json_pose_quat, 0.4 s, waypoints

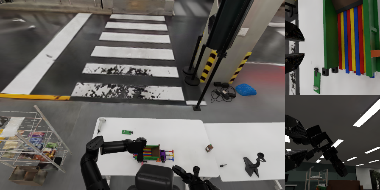R 266 -219 214, 47 79 39, 15 37 -92, 25. L 512 31 182, 58 -6 -81, 8 100 -1, 26. Camera -95 78 1398, 69 -4 -72, -2 -100 3
{"right": {"position": [0.266, -0.219, 0.214], "rotation": [0.811, -0.527, 0.162, -0.196], "gripper": 0.025}, "left": {"position": [0.512, 0.031, 0.182], "rotation": [0.306, 0.038, 0.951, -0.018], "gripper": 0.026}}

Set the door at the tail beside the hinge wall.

{"left": {"position": [0.601, 0.161, 0.121], "rotation": [0.358, 0.049, 0.932, -0.018]}}
